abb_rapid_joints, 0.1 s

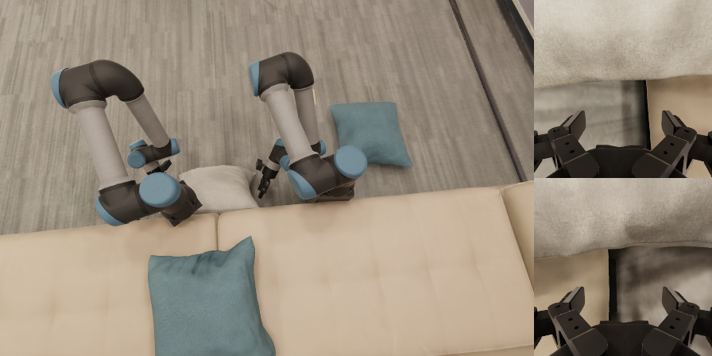R joints -247 -7 135 -177 -51 -73, 69 -8 126, -63 51 -59, 65 -7 -75, 85. L joints -110 -20 127 -146 -99 102, 132 449 134, -73 -29 -62, -66 7 75, 85. Camera -294 10 1534, 30 -5 -95, -15 -99 0
T_ROB_R: MoveAbsJ [-247.0,-7.2,134.5,-177.2,-50.6,-73.5], vmax, fine, tool0;
T_ROB_R: g_MoveTo 84.9;
T_ROB_L: MoveAbsJ [-109.7,-19.9,127.4,-146.1,-98.6,101.5], vmax, fine, tool0;
T_ROB_L: g_MoveTo 84.8;

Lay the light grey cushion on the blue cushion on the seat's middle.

T_ROB_R: MoveAbsJ [-245.2,-7.4,133.8,-177.4,-49.5,-71.7], vmax, fine, tool0;
T_ROB_R: g_MoveTo 85.0;
T_ROB_L: MoveAbsJ [-111.1,-19.3,128.2,-147.4,-99.6,100.7], vmax, fine, tool0;
T_ROB_L: g_MoveTo 84.9;
